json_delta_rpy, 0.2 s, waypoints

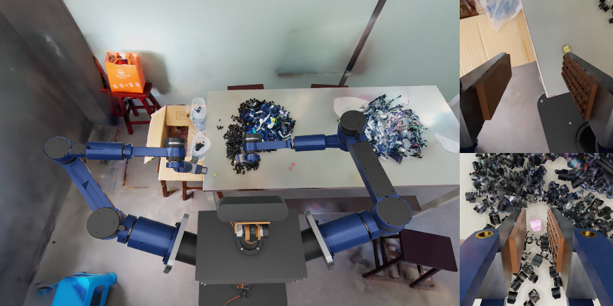R 464 -12 42, 49 8 -87, 17 -99 0, 18. L 349 203 142, 41 -11 -91, -26 -97 0, 44. Camera -177 42 1191, 50 1 -86, -1 -100 -2

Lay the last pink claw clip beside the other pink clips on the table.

{"right": {"position": {"x": 10.8, "y": 1.7, "z": -17.6}, "rotation": {"roll": 0.1, "pitch": 0.0, "yaw": 0.5}, "grip": 0.24}, "left": {"position": {"x": 0.4, "y": 0.0, "z": 0.0}, "rotation": {"roll": 0.2, "pitch": 0.5, "yaw": 0.3}, "grip": 0.59}}
